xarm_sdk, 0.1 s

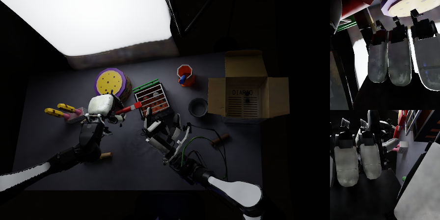R 465 -92 142, 86 18 -47, -12 -83 -55, 88, tips 35 131 69, 39 14 77, 22 73 5, 37 71 -9, 48 71 -25. L 488 83 111, 21 -73 -65, 96 28 0, 17, tips 44 -92 69, 44 -48 71, 22 -72 11, 34 -72 -3, 47 -70 -18. Camera 312 -245 867, 22 19 -96, 0 -98 -20
right.set_servo_cartesian([464.9, -91.7, 142.4, -130.5, -43.8, -47.4])
right.set_gripper_position(802)
right.move_thumb(34.9, 130.6, 69.2)
right.move_index(39.4, 14.4, 77.2)
right.move_middle(22.1, 73.5, 4.7)
right.move_ring(36.7, 71.3, -9.1)
right.move_little(48.2, 70.6, -25.4)
left.set_servo_cartesian([487.6, 83.5, 110.8, 179.7, 49.6, 106.0])
left.set_gripper_position(155)
left.move_thumb(44.4, -91.8, 68.6)
left.move_index(44.2, -47.7, 71.2)
left.move_middle(22.0, -72.3, 10.9)
left.move_ring(34.4, -71.7, -3.3)
left.move_little(47.1, -70.2, -18.1)

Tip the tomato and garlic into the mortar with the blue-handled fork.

right.set_servo_cartesian([464.9, -91.6, 142.5, -130.4, -43.8, -47.5])
right.set_gripper_position(450)
right.move_thumb(36.0, 126.0, 69.7)
right.move_index(40.3, 18.3, 77.1)
left.set_servo_cartesian([487.3, 84.4, 119.5, 179.5, 49.8, 105.9])
left.set_gripper_position(0)
